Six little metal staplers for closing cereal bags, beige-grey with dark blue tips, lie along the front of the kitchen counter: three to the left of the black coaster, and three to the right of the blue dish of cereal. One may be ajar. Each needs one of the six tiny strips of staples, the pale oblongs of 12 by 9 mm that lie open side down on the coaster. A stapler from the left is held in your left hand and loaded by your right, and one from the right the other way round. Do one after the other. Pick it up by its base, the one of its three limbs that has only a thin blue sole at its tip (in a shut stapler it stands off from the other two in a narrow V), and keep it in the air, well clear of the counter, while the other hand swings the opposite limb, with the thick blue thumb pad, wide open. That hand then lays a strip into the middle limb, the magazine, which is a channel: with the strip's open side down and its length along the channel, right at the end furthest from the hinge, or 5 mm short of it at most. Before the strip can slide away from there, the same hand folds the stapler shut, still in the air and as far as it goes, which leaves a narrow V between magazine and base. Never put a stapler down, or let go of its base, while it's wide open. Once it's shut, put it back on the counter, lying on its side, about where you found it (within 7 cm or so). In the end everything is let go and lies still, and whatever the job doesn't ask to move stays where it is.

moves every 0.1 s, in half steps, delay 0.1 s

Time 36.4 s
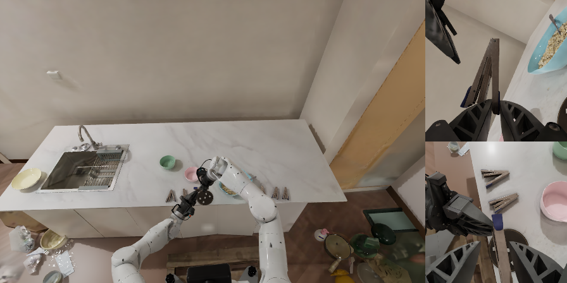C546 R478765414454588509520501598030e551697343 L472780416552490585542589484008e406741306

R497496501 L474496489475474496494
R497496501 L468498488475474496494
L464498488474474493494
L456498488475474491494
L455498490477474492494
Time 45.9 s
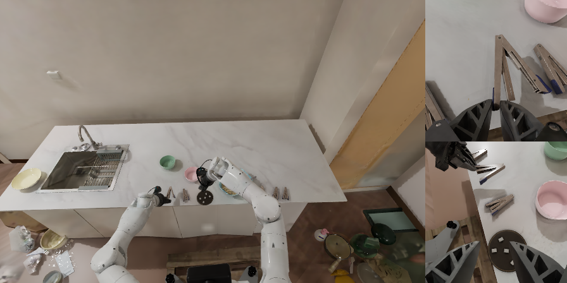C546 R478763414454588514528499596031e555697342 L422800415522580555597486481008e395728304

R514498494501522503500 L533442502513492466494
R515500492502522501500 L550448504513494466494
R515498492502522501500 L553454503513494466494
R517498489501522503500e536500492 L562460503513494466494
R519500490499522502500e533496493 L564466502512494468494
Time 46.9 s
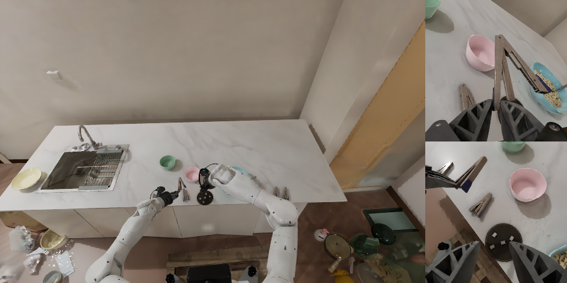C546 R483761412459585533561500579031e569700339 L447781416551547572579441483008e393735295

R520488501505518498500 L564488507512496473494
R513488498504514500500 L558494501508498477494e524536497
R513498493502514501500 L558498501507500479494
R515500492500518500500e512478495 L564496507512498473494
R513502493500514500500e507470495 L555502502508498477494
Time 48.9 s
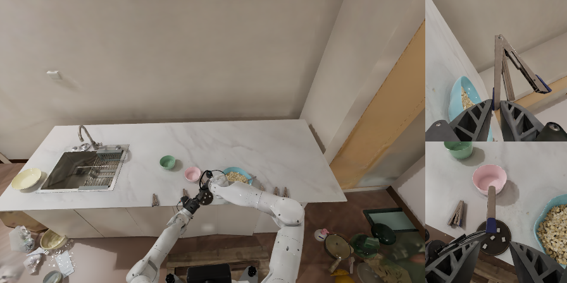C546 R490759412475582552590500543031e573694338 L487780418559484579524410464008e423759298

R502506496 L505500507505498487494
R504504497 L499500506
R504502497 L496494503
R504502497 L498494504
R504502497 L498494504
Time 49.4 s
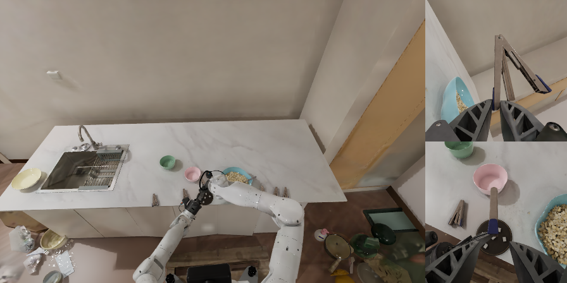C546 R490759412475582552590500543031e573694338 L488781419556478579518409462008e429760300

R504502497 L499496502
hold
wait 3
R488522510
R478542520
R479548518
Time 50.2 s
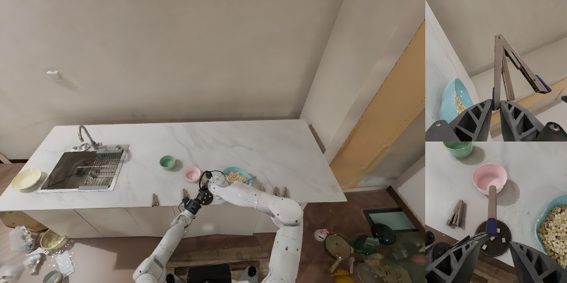C546 R489762413475582552590500543031e572695338 L488780419556477579518409461008e429760300

R484540517
R492524511498502499479
R498510504498502499479
R497502501500500500489
R497502501500500500495
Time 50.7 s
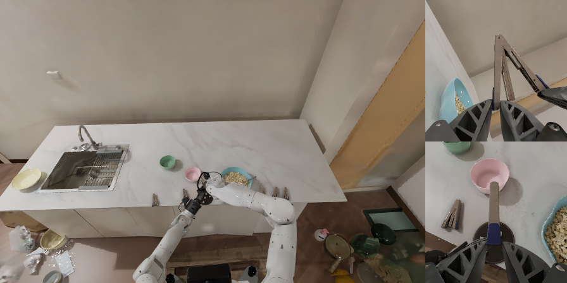C546 R487768416476582551590499543016e567698340 L488780419556477579517409461008e429760300

R494472508505500503495
R491440518509500505495
R483424536514500507504
R477428549514500507500e486494504
R472444558514500507500e471504507
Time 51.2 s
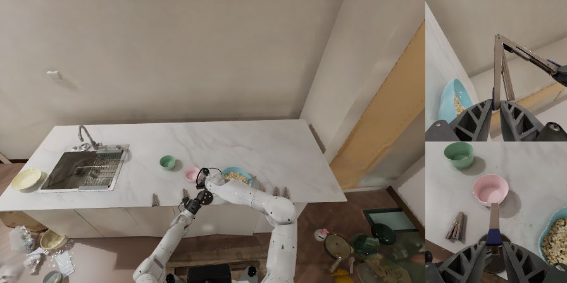C546 R485758421474578556590499543016e566696340 L488780419556477579517410461008e429760300

R471460559512500507500
R480480539507500504500
R478488543507500504500
R469488558511500506500
R478492543509502505500
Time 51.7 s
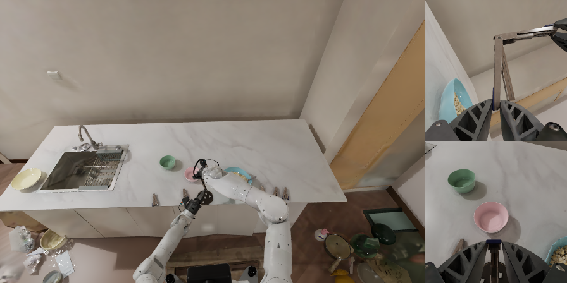C546 R479751434470572563590500543016e559697342 L488780419556477579517409461007e429760300

R478504543510502503500
R470512557511500506500
R478510543507500504500
R480520539510502503500
R477526544512500504500
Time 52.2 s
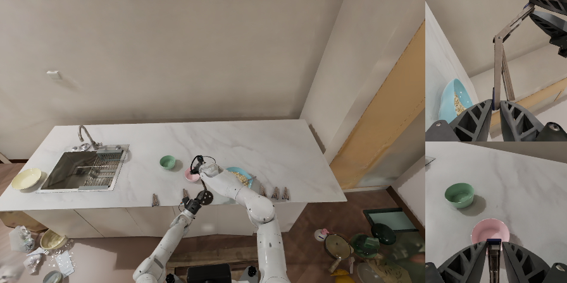C546 R474754445468566568590500543016e547701343 L488780419556477579517410461007e429760300

R481524535509500505500
R486522527507502504500
R488522523507502504500
R492514516505500503500
R494508511505500503500
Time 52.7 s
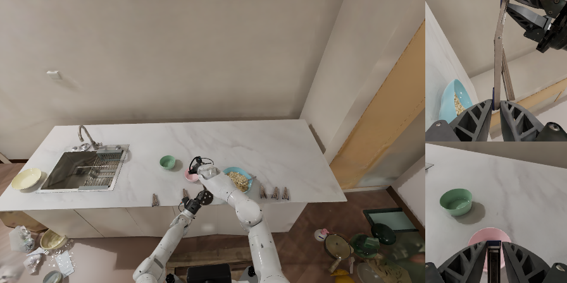C546 R470761452466561571590500543016e537707342 L487780420556477580517409461007e429760300

R497506510 L504500497
R496502507504502500514 L504500497
R497498505503502499510 L504500497
R504488488500500500505 L503496499
R513480475 L501494503
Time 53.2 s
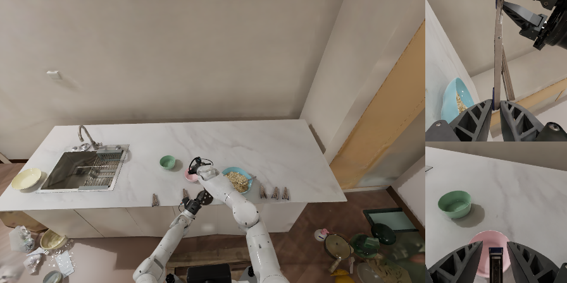C546 R469763452466560573591499542026e536709341 L488781419556477580518409462007e429760300

R512478486e549498505 L499496502
R509486500e520506501
R504504500
R501506498
hold
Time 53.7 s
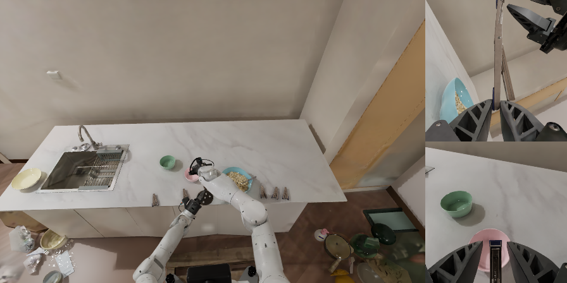C546 R471760450466559573591500542026e542708342 L488781419556477579518409461008e428760300

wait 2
R502470496495502497500 L483498498
R504440493488504496500 L467496494
R500428500492502498500 L464498495
R507458488493502496490 L453498491
R515486472489506494490 L437496487
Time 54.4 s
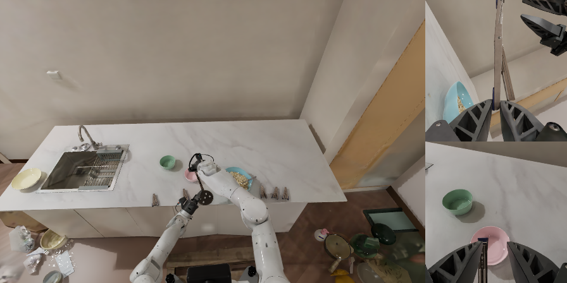C546 R472753448469566569591500541024e542703343 L482780418556477579517409461008e425759299

R516494470488504496494 L431500489
R519516469490502497500 L447498490
R524540467491504495500 L453496491
R519548467493504496500 L456498493
R518552471492502498500e526534498 L465500493
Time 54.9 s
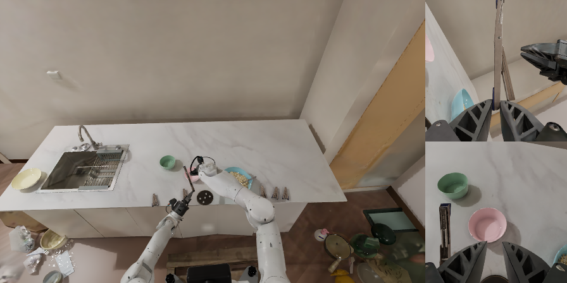C546 R477757440475573564593500537016e548703343 L468779416556477579517409461008e417758295

R518562471492502498500e524538497 L470500493
R518564474492504498500 L473498495
R514564473492502498500 L475498496
R514564473494502499500 L478498495
R515562476495502497500 L480500496501500503494
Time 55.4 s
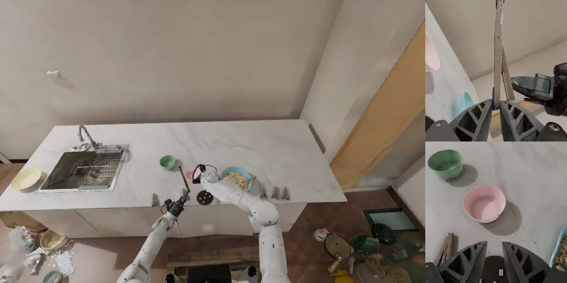C546 R480771433477577560594500535016e553710342 L462778415556477579517409461007e414757294

R514564478495502497500 L481500497
R514566478495502497500 L483500498e501504494
R514562478493502496500 L483500498e501504494
R514562478493502496500 L485502499
R512562481495502497500e500538491 L490502497
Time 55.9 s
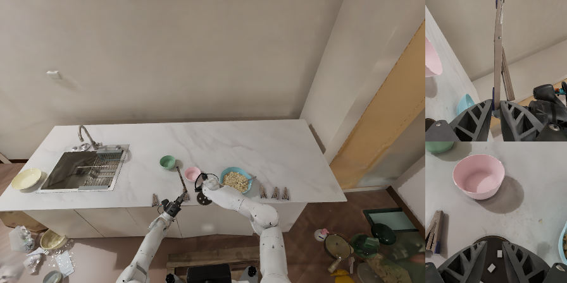C546 R483786427480581556594500534016e555717341 L458778414557477579518410461007e413757293

R512560481495502497500e498540490 L489502499
R507542486494502499500 L492502498
R506532489494502499500 L495502497
R504528493496502498500 L496502500
R503528490496502498500
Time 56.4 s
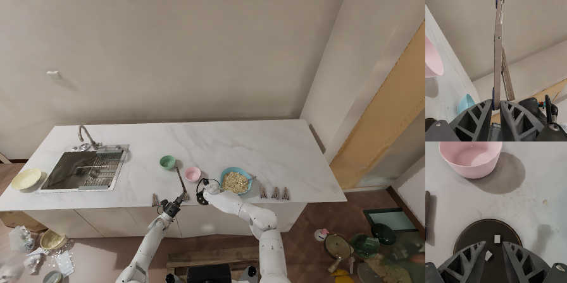C546 R486797424482583552595500532016e554722339 L457778414557477579518410461007e413757292

R502524492
R502518496496502498500
R504518497
R502514496
R502516496498500499500
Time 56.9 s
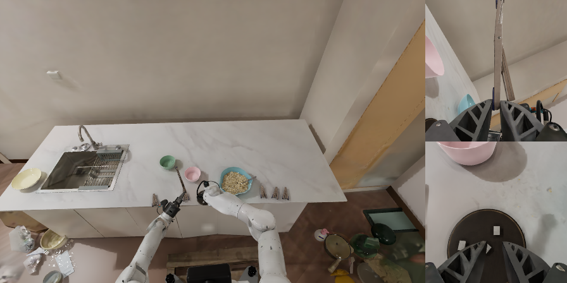C546 R487803422484585550595500531016e553724339 L457778414557477579518410461007e413757292

R502514496
R501510498498502499500
R500504500
hold
hold
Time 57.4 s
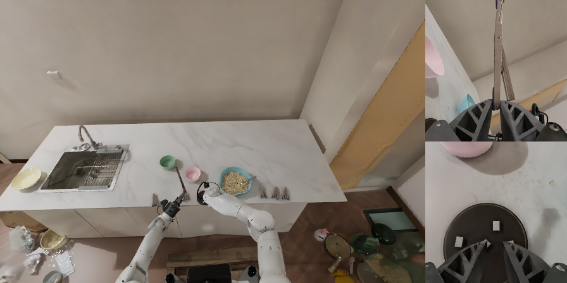C546 R487805422484586549595500531016e552725338 L456778414557477579518410461007e413757292

hold
R500504504
R498508508
R497510510
R496512512
R496512512500502500500
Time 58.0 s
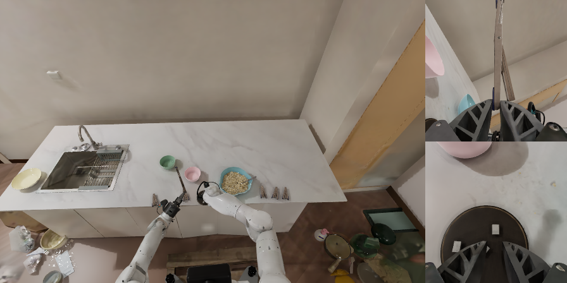C546 R487806423484586549595500530016e550726338 L456778414557477579518410461007e413757292

R497510510
R496508507
R499510506
R499514506
R498510504
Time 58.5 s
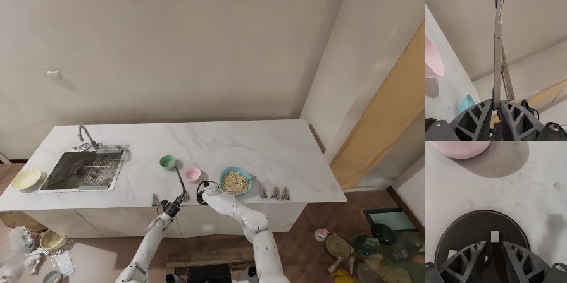C546 R486809426485586549596500529016e546727338 L456778414557477579518410461007e413757292

R497506501
R500506500
R502508501
R502506501
R500508500
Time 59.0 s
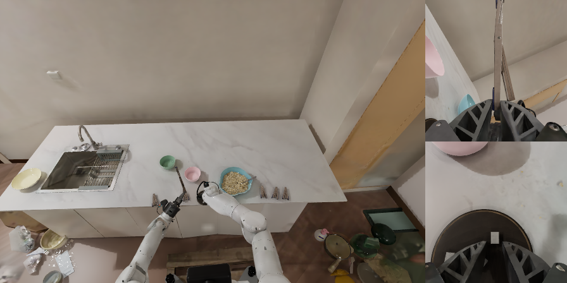C546 R486810426485586549596500529016e544727338 L456778414557477579518410461007e413757292

R501510498
R500500500
hold
hold
hold
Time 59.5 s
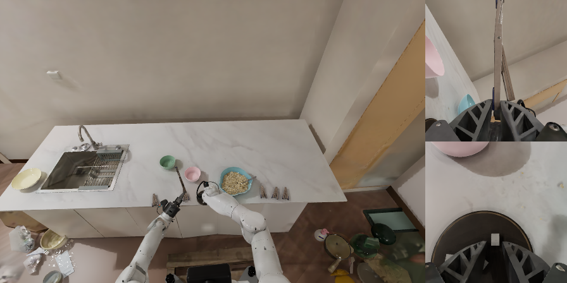C546 R486810426485586549596500529016e544727338 L456778414557477579518410461007e413757292

R500500500
R500498500
hold
R500496500
R500496500502500501491
R499496502502500501491
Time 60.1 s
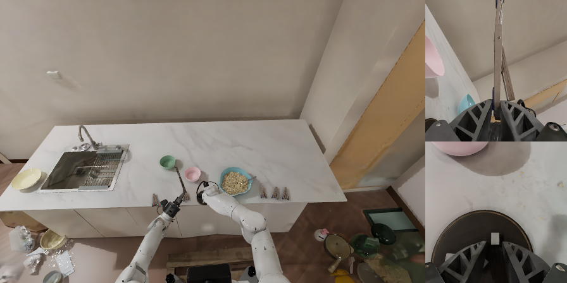C546 R486810426485586549596500529013e544727338 L456778414557477579518410461007e413757292

hold
hold
hold
hold
R499498502500500500508
R499498502500500500508
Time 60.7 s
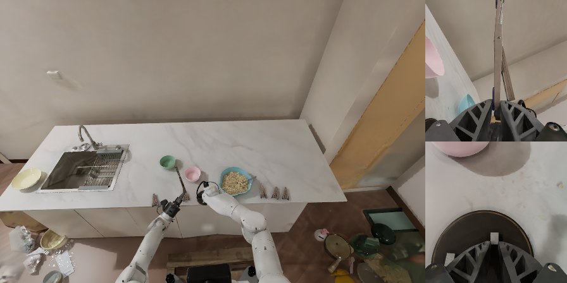C546 R486810426485586549596500529008e544727338 L456778414557477579518410461007e413757292

R500498500500500500506
hold
hold
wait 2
R500500504
R499500506
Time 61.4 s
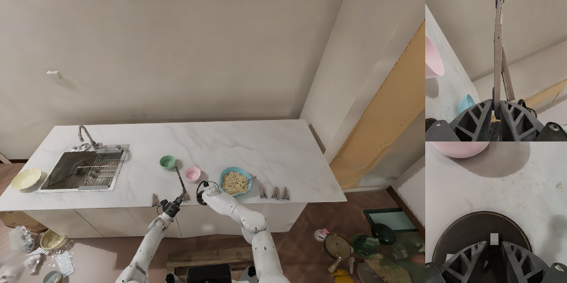C546 R486810426485586549596500529015e544727338 L456778414557477579518410461007e413757292

R498500504500500500492
R497502501500500500492
hold
hold
hold
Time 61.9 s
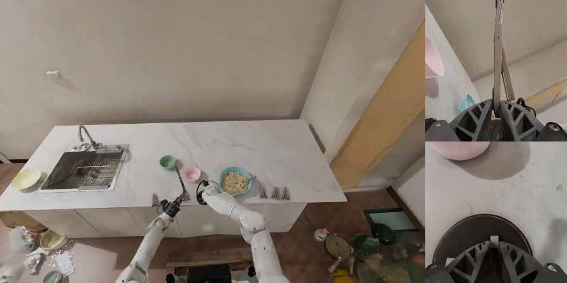C546 R485810427485586549596501529008e543726338 L456778414557477579518410461007e413757292

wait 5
R501470498
R501440498
R499422506501498503500
R501420507504496502500
R503420504
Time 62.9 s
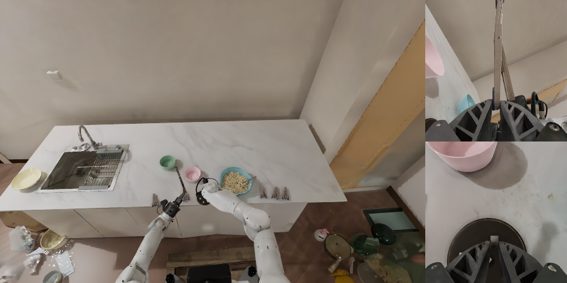C546 R485800426484586549595500530007e548723339 L456778414557477579518410461007e413757292

R502422501502496501500
R502422501 L503500499
R503418499502496501500 L506500501
R502420496 L511500501
R505422491504496502500e534478500 L537502506
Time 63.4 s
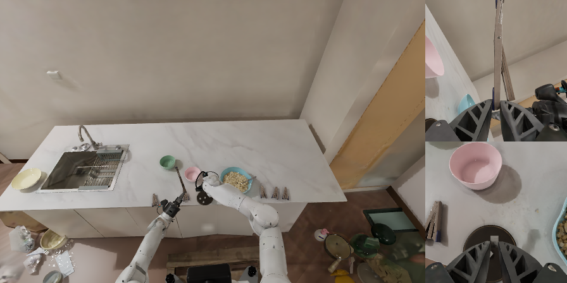C546 R486782425483586548594500533007e555716341 L457778414556477579518410461007e413757293

R504422484503494504500 L565504509
R504440484501494503500 L564502507
R507466488502494501500 L562500507
R505484487 L566502512
R504492484502496501500 L571502510
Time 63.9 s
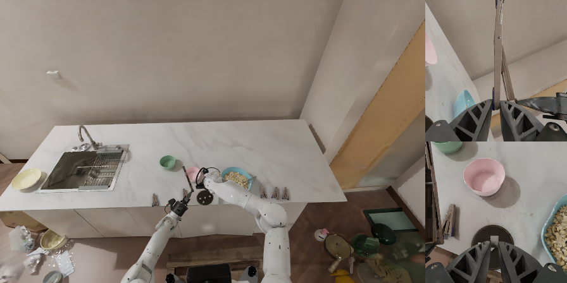C546 R486769421480585548593501538007e561711341 L470779416556477579519410461007e419759295

R503492490e513482500 L544502507
R504500493500498500500e511480501 L534502504
R504498497502498501500 L533504506
R500500496502496501500 L538502504
R503504495 L529502504
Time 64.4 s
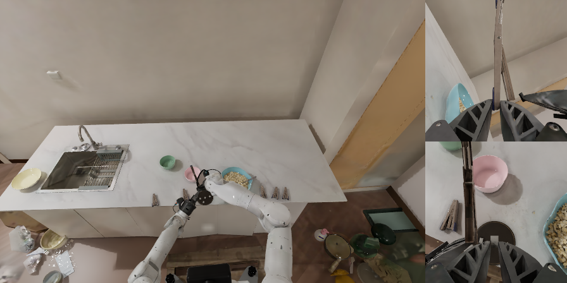C546 R487770419478585548592501540007e564709340 L481779418557477579518410461007e425760297

R503504495 L523502503
R500504496 L520502504e520506504
R502504496 L519502503e520506504
R502504496500498500500e504486500 L514502503
R502502496e504482500 L515504501
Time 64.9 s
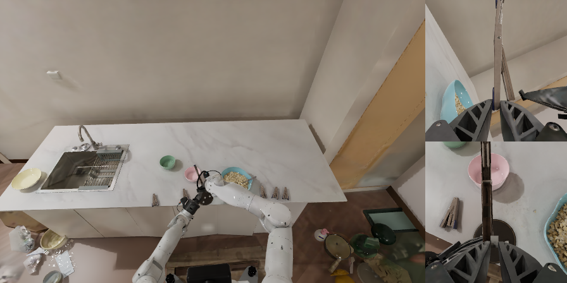C546 R487772417477585548591501541007e565710340 L486780419557477579518410461007e429761299

R502494501 L517502502
R500492500 L511500501
L506500501
R500496500
R499496502
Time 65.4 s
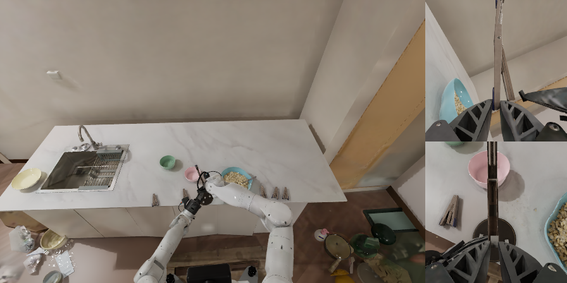C546 R487772417477585548591501542007e566708340 L487780419557477579518410461007e430761299

R499496502
hold
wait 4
R495502504
R491506509499502502500
R490508511
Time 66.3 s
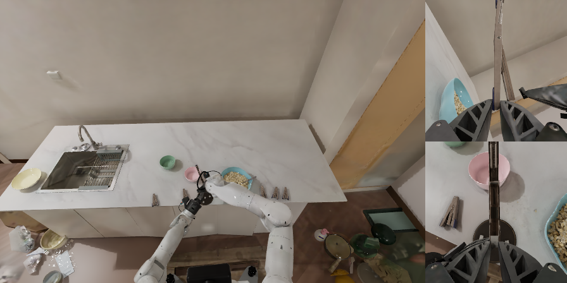C546 R487772418477585548591501542008e565708340 L488780419557477579518410461007e430761299

R493508505
R496510503
R499514502
R500514500
R500512500e495492502
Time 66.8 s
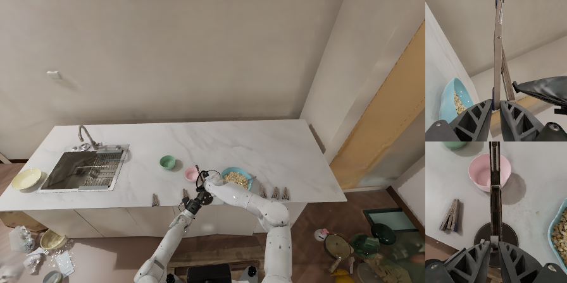C546 R485773419477585548591502541008e563708341 L488780419557477579518410461007e430761299

R502508501e496488503
R506502501 L500496500
R506502501 L500494500
R504504500 L500496500
R504504500
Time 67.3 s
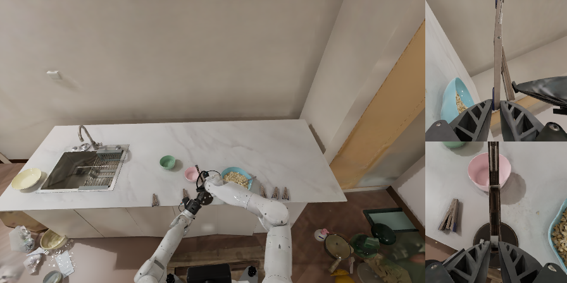C546 R486774419476585548591502541008e563707341 L488781419557478579519410461007e430761299

R503504499
R503504499
R503504499
R503504499
hold
R503502499
R504502500
R504502500
R504502500
R503502499
L499504502
L499504502
L500504500
L500504500
L500504500
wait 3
R500500500498500499505
R500498500498500499505
R499496502
